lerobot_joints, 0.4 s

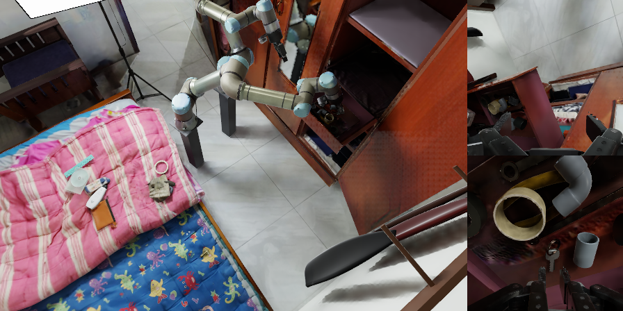R joints 112 -44 39 -113 -78 -23, 769 316 504, 33 37 -87, -75 66 0, 19. L joints 78 -129 114 -110 -86 -66, 366 286 639, 58 -4 -82, -67 55 -50, 88. Camera 976 -817 1888, -30 33 -89, 75 66 -1
{"right_j1.pos": 112.2, "right_j2.pos": -43.5, "right_j3.pos": 38.5, "right_j4.pos": -112.9, "right_j5.pos": -77.6, "right_j6.pos": -22.6, "right_grip.pos": 22, "left_j1.pos": 78.2, "left_j2.pos": -129.5, "left_j3.pos": 113.8, "left_j4.pos": -110.2, "left_j5.pos": -85.9, "left_j6.pos": -65.6, "left_grip.pos": 100}

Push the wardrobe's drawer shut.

{"right_j1.pos": 108.6, "right_j2.pos": -53.7, "right_j3.pos": 46.4, "right_j4.pos": -110.4, "right_j5.pos": -74.7, "right_j6.pos": -26.8, "right_grip.pos": 0, "left_j1.pos": 78.2, "left_j2.pos": -129.5, "left_j3.pos": 113.8, "left_j4.pos": -110.2, "left_j5.pos": -85.9, "left_j6.pos": -65.6, "left_grip.pos": 100}
